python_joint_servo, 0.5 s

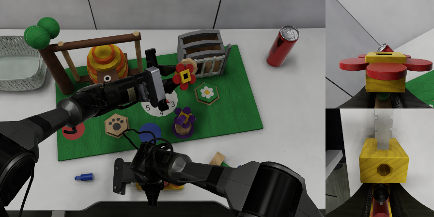R joints 64 117 -73 -3 52 -28, 170 21 44, 2 -2 -100, 100 5 2, 18. L joints -28 109 -63 53 -46 7, 388 -52 237, 43 -89 -16, -72 -23 -66, 15. Camera -1 -8 889, 41 1 -91, 2 -100 0
right.servo_j([1.110, 2.045, -1.267, -0.054, 0.902, -0.488])
right.gripper.move(0.018)
left.servo_j([-0.495, 1.902, -1.106, 0.927, -0.795, 0.119])
left.gripper.move(0.015)

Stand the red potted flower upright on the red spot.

right.servo_j([1.111, 2.044, -1.267, -0.055, 0.902, -0.483])
right.gripper.move(0.033)
left.gripper.move(0.000)
